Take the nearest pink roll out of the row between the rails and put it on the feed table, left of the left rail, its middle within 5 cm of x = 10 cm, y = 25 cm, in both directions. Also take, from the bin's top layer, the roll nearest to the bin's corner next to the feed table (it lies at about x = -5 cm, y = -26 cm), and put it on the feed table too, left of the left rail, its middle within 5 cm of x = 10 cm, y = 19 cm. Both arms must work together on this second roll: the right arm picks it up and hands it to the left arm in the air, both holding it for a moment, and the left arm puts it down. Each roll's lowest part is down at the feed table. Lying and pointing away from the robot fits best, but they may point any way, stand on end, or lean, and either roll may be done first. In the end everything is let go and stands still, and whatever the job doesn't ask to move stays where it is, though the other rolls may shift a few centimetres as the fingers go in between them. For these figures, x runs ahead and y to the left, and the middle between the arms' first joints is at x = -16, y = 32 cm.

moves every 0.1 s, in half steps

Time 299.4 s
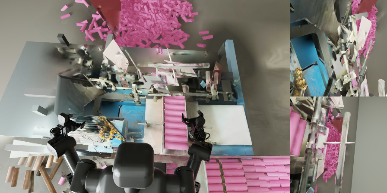C567 R581780345482528594598498519108e559776212 L389783331538558572590495456107e411776226

R515502478497508508500
R530502453495516515500
R553504419492528527491e477488441
R568504395490534535491e472482430
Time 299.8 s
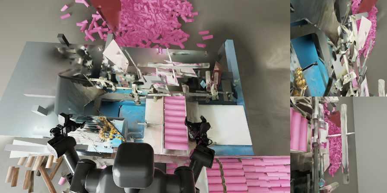C567 R588780333491529595599514505104e555774205 L389783331538558572590495456107e411776226

R577510381485536535488
R579506384487538536492
R579504384488538534490e504460419
R578510379486538533493e511454419
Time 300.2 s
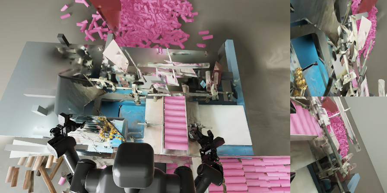C567 R602781310507537593589540477092e552769192 L389783331538558572590495456107e411776226

R578510379486538533490
R577510381485538535492
R580510380485538535489e506464453
R580506380488538534492e512462455
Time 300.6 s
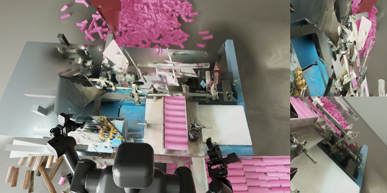C567 R617782287519549585566558452080e553762181 L389783331538558572590495456107e411776226

R578508379487538536490
R577508381487538536493
R579510382485538535490
R575514383485536535492e535430445
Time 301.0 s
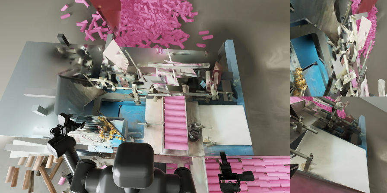C567 R632784264526562574533566433069e557754174 L389783331538558572590495456107e411776226

R574534391481536534490e542428449
R569562393473534533493
R549594429471524526494
R538616454470516519500
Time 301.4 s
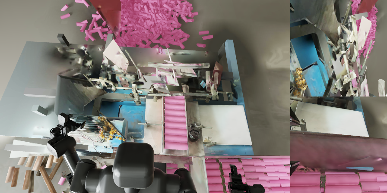C567 R645798245526580555504556417061e566745169 L389783331538558572590495456107e411776226

R519628488470508512500e546506521
R512630507472502507500e544514531
R501634515473498505500
R502632518473498505500
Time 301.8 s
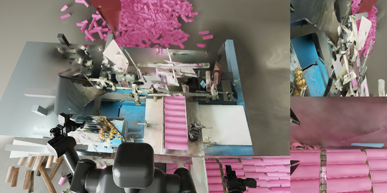C567 R648825245523591536500537407060e575749176 L389783331538558572590495456107e411776226

R503632522473498505500
R505632521473498503500
R501628520473498503500
R501622522475498504500
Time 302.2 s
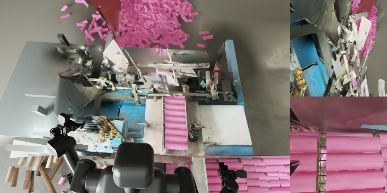C567 R650852247521596516500517401060e582756190 L389783331538558572590495456107e411776226

R501598522484500503500
R498580518491500501500
R498544512
R497514508
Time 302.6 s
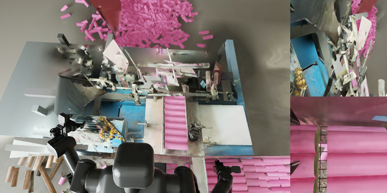C567 R649865249521597510500510401060e586761201 L389783331538558572590495456107e411776226

R503500503
hold
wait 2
R505526510498500499500
R506552517496498501500
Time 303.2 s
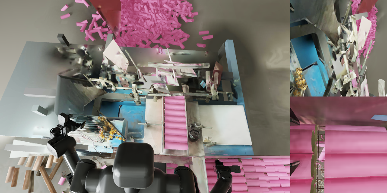C567 R650869250521597509501509400060e587761204 L389783331538558572590495456107e411776226

R501550520
R501538515
R493534502497500501495
R496526501
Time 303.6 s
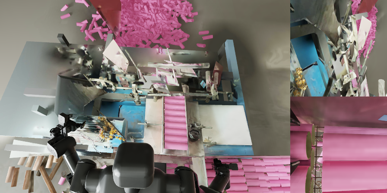C567 R651876253521597509501509400057e589763213 L389783331538558572590495456107e411776226

R498524499500500500495
R497524497
R497514497499500502481
R496506494499500502482
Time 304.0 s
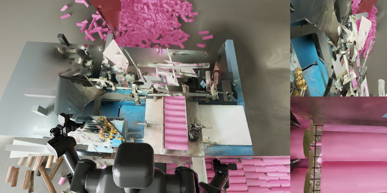C567 R651879253521597509501509400050e590763217 L389783331538558572590495456107e411776226

R496502499499500502487
R496502499500500500488
R496502499500500500489
R496502499500500500489
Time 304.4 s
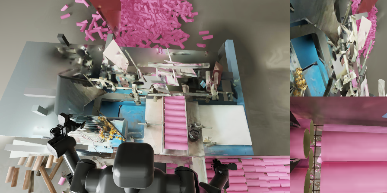C567 R651879253521597509501509400048e589763217 L389783331538558572590495456107e411776226

R496502499
R496502499
R496502499
R496502499
R498476495
R499448491504500501490
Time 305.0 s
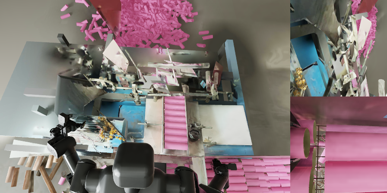C567 R650876252520598509501509400048e588763212 L389783331538558572590495456107e411776226

R508406484509500499490
R510378478511500498490 Le480492486
R510366478518500498490 Le476490483
R509366480522500497490 L499502497
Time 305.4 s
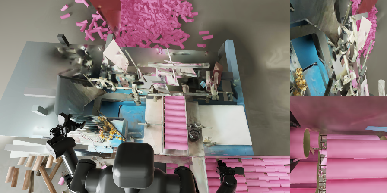C567 R650853250519596520501521402048e584757193 L388783331538558572590495456107e408775224

R509366482525500496490
R508366484525500496490
R507366486524500498490e471468445 Le478490484
R509366486526500499490e475470452 Le475488482
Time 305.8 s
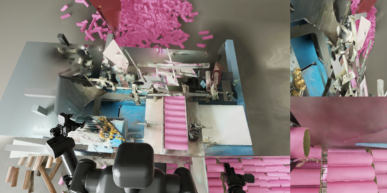C567 R650826248519590538501539408048e579749179 L389783332538557572590495456107e407774224

R510364489529502498490 L510480495505506498492
R509364488527500497490 L527458497512512491492
R498368493527498497490 L543428499519518488479
R492368499527496495490 L559410500525524484483
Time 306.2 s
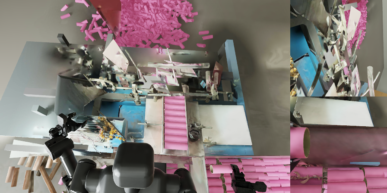C567 R649799247519580556501557418048e574743171 L396773330551548572584493445091e407774224

R457394525525488494490 L581422506523528485481e493498506
R427420548524482494490 L593442513518528485489e491498507
R405456568520476492490e459504485 L607474516510526489493
R398480576516474491490e460510492 L616496521506526489500
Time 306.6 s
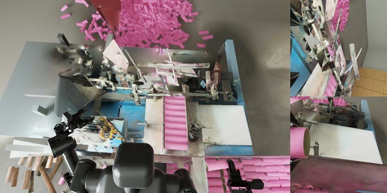C567 R634785257514570570515569429048e566743168 L416763333568535565571493430076e408775226

R391496577512472491490 L622506521502526490500
R390496579514474492490 L620510521502524490500e493500514
R391494582515474493490 L620514514499522491500e490498511
R391492582515472493490e480510503 L617520506495522492500
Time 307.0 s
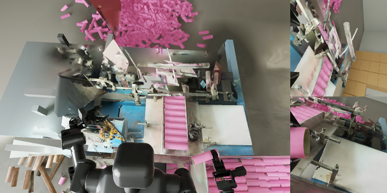C567 R612785273504562578531573440048e559749170 L440765337579530553558490419076e410776230

R391492582514472490490e490500498 L620520497493518491500
R387498576512472491490 L618520492491514490500
R386494578513472494490 L619520477488510491500e507502498
R388492580515472493490e509512512 L617522472486508493500e505500493
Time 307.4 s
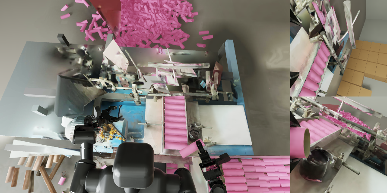C567 R590784289492556583546576454048e557752172 L463769335585529545551482416076e414777231

R387490582516472491490e522506510 L614528456481506495500
R383496576512472491490 L611528451479502494500
R384494579513472494490 L610526442479500494500
R387490582515472495490e542528541 L608530437478498496500e528502470
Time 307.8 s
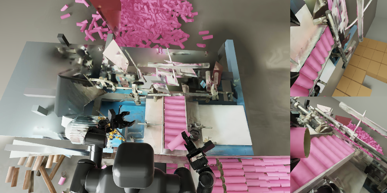C567 R567784304479549585558576470048e560757178 L485774327585532541550470419076e422778228

R388490580515472493490e556522546 L607530435476498496500e526500469
R381492576514470492490 L601534433475498497500
R383490576515470493490 L604532431476496496500
R388490580515472493490 L606532430474496495500
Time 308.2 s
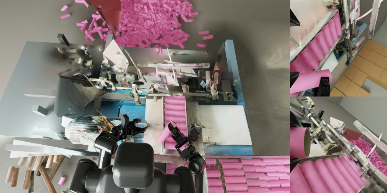C567 R545784320466543583567574489048e567764189 L505780316584536540553457427076e432778223

R409492563510478495490e535530574 L586526440478500496500e520496482
R432490547508482495490e536516560 L562524452484500498500
R468498524506490496490 L529520472489500500500
R490496509 L511512481494502500500
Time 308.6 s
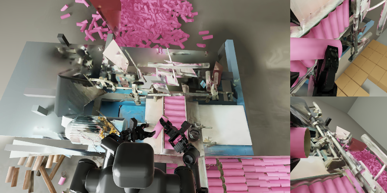C567 R533783327458540582569572500048e571768200 L516782310585538537553450431076e435778220

L499512491
L499510491
L499510491
L500510489
L501508492
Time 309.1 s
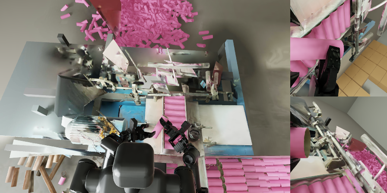C567 R533783327459540582569572500048e571768200 L516783309585538537553450432076e435778220

L499506496
L501504496
L501502498
hold
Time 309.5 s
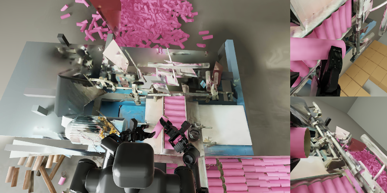C567 R533783327458540582569572500048e571768200 L516783309585539537553449432076e434778221

hold
L529514513
L561528525
L560526522500502500494
L545518516500504500494
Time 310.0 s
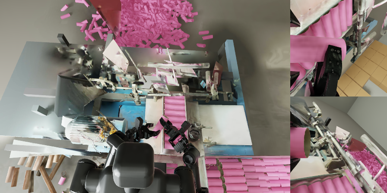C567 R533783327458540582569572500048e572768200 L525788313585539536553449432072e435779226

L533512514500502500490
L529510513500500500493
L519506507500500500468e491502520
L508502503500500500471e489502513
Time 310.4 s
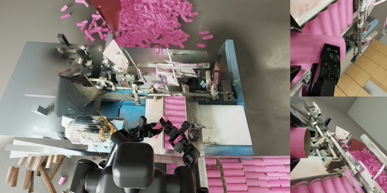C567 R534783327459540582569572500048e572768200 L529790315585539536553449432053e435779230

L499500502502500501481
L503498499501502498487
L503498499501502498488
L503498499500500500488
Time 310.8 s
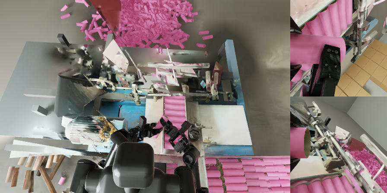C567 R534783327459540582569572500048e572768200 L529790315585539536553449432049e434779231

hold
hold
hold
hold
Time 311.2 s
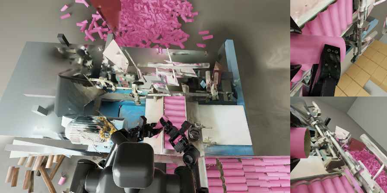C567 R534783327459540582569572500048e572768200 L530790315585539536553449432049e434779231

R498500499500500500517
R498500499500500500517
R498500499500500500513
hold
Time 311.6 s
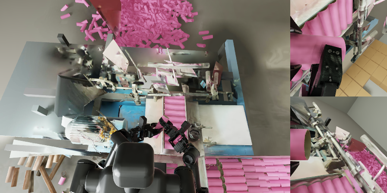C567 R533783327458540582569572500063e572768199 L530790314585539536553449432049e435779231

hold
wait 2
R513490477
R525480456
R542478430497488490500 Le475502516
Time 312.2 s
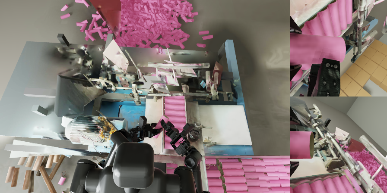C567 R536780321457540581569572501063e575764195 L530790314585539536552449432049e435779231

R556482416497474480500 Le466502522
R560498435496464469500 L495510492494496504490
R551514455496460464500 L494514476485488505490
R548516467497458463500 L487520459473478509490
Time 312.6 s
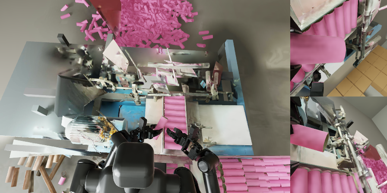C567 R545779308446551567580557521063e591749191 L528792312580545539559447439049e434779229

R547518466497456463500 L484526445465472513490e507494458
R542518466500456464500 L483526441464472512490
R536520464502456465500 L481530440465472515490
R524524462505454468500 L484530439463472514490e488494470
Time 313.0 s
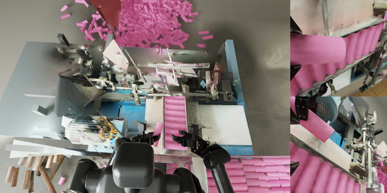C567 R553783301442565549580535548063e604737196 L524798301565563541575442469049e436778220

R516526461507452469500 L489528436464474512490e488494474
R504532459510452472500 L488546440469480521490
R496534458513452475500 L494552440472486524490
R487538455516452478500 L502552454481496523490e491504514
